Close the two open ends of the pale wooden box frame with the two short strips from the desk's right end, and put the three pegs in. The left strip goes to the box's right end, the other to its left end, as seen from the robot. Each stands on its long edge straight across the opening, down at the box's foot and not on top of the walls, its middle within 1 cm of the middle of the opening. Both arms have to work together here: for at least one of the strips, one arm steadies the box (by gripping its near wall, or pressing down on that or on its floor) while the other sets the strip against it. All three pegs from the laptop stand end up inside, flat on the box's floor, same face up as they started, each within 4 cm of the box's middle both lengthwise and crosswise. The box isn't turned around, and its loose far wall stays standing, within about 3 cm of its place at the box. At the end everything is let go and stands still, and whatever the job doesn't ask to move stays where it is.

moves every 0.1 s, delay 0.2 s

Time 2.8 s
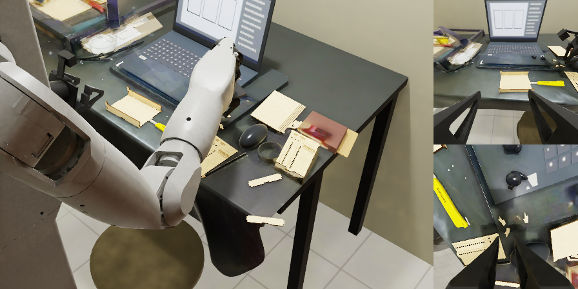C543 R504748537492599511587501550027e470706430 L418727545557540572578501438089e322712419

hold
hold
hold
hold
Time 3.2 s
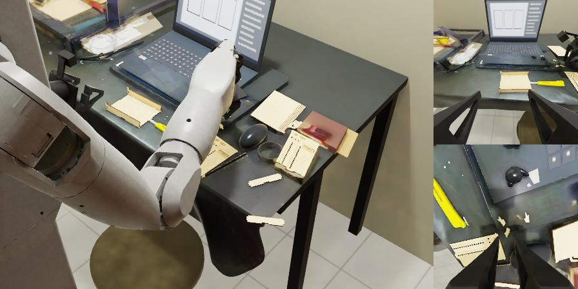C543 R504749536493599511587501549027e469706430 L418727545557539572578501438089e322712419

R501504501
R501508501
R500509500
R497507500
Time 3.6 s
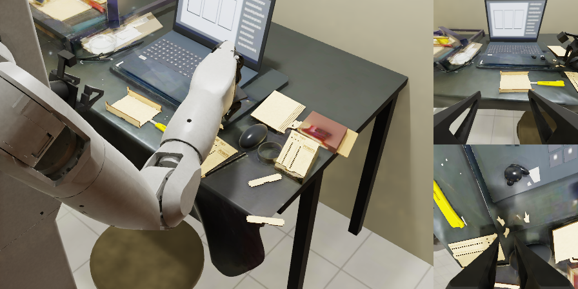C543 R505750536493599510587501550027e469706430 L418727545557539572578501438089e322712419

R497505501
R498504500
R499502500
R499500501
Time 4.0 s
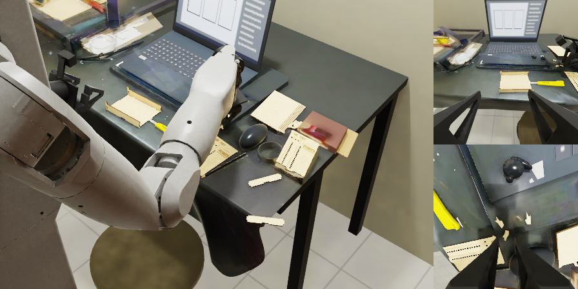C543 R505753536493599510587501550027e469706430 L418727545557539572578501438089e322712419

R498500501
hold
R497502501
R497504502
R497506501
R498507500
